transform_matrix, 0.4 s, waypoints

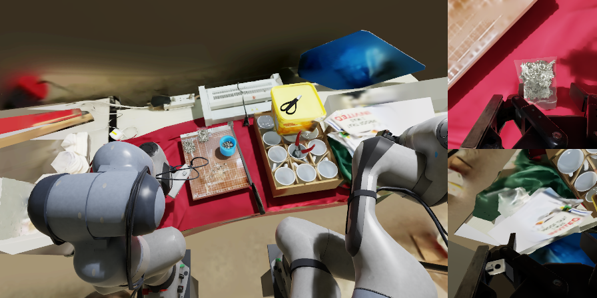R 244 -508 419, 40 -32 -86, 62 79 -1, 88. L 320 244 37, 1 0 -100, -86 50 -1, 68. Camera -123 16 1096, 51 -2 -86, -6 -100 -1
right matrix: -0.680 0.616 0.397 0.244 0.527 0.787 -0.319 -0.508 -0.509 -0.008 -0.861 0.419; gripper: 0.088
left matrix: -0.502 -0.865 0.010 0.320 -0.865 0.502 -0.005 0.244 -0.001 -0.011 -1.000 0.037; gripper: 0.068

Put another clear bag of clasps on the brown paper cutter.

right matrix: -0.680 0.616 0.397 0.244 0.528 0.787 -0.319 -0.509 -0.509 -0.007 -0.861 0.419
left matrix: -0.428 -0.904 0.000 0.325 -0.904 0.428 -0.001 0.240 0.001 0.000 -1.000 0.012
